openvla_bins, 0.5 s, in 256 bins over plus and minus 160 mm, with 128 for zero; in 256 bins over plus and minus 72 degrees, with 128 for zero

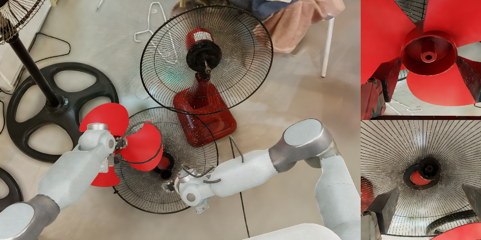R -27 213 1343, -25 2 97, -84 49 -23, 76. L -243 84 1347, 0 5 100, -100 0 0, 64. Camera 1433, 0 -41 -91

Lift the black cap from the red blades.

120 129 143 128 129 128 179 129 128 128 128 128 128 57
